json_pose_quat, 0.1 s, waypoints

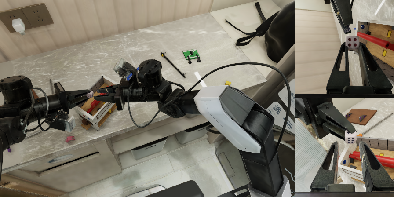R 428 49 176, 36 92 -16, 85 -39 -36, 31. L 444 90 172, 26 -92 -31, -28 23 -93, 17. Camera 81 10 675, 49 -16 -85, -31 -95 0
{"right": {"position": [0.428, 0.049, 0.176], "rotation": [0.459, -0.697, -0.307, -0.457], "gripper": 0.031}, "left": {"position": [0.444, 0.090, 0.172], "rotation": [0.022, -0.193, 0.785, -0.589], "gripper": 0.017}}

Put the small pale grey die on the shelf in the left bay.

{"right": {"position": [0.439, 0.062, 0.174], "rotation": [0.458, -0.696, -0.307, -0.459], "gripper": 0.030}, "left": {"rotation": [0.023, -0.193, 0.785, -0.588], "gripper": 0.000}}
